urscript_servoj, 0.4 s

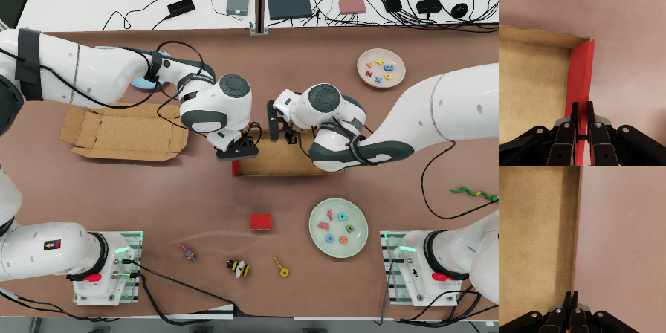R joints 49 18 -3 -131 -20 164 -31, 416 -85 101, 26 16 -95, 96 8 27, 4. L joints 9 38 -63 -120 42 125 91, 330 99 97, -7 9 -99, -14 98 10, 11. Camera -12 26 938, 33 2 -94, -1 -100 -2
servoj([0.8527, 0.3094, -0.0486, -2.2808, -0.3503, 2.8643, -0.5407]) # right
rq_move(244) # right
servoj([0.1500, 0.6623, -1.0982, -2.0998, 0.7393, 2.1749, 1.5796]) # left
rq_move(224) # left

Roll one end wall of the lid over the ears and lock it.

servoj([0.6068, 0.5214, 0.1761, -1.9725, -0.0514, 2.5728, -0.9010]) # right
rq_move(254) # right
servoj([0.1838, 0.9131, -1.0749, -1.8961, 0.5759, 1.9988, 1.7968]) # left
rq_move(254) # left
